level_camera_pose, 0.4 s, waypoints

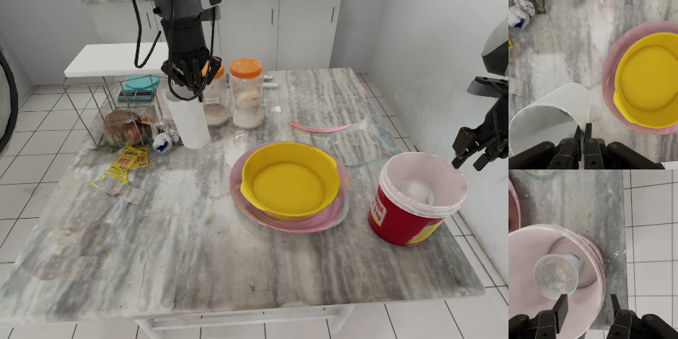R 490 479 479, -12 99 1, 99 12 0, 50. L -132 358 590, 6 100 0, 100 -6 -1, 5. Camera 717, -1 72 70, 100 1 0
R623620370488599501599512500050 L467590397506600500600494499005

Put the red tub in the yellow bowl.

R625621369497600500600504498050 L465589399497600500600503498000
